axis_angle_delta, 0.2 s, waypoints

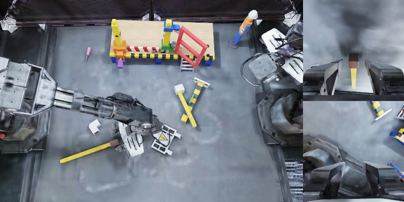R 93 -326 211, 1 1 -100, 89 46 1, 32. L -71 136 21, -15 46 -87, -95 -31 0, 39. Camera -177 20 787, 31 -1 -95, -3 -100 0

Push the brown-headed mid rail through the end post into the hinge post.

right rotation: 0.56 -0.14 0.82 0.2; gripper: 3.2
left position: -0.2 0.3 -0.6; rotation: 0.14 0.85 -0.51 0.2; gripper: 3.8
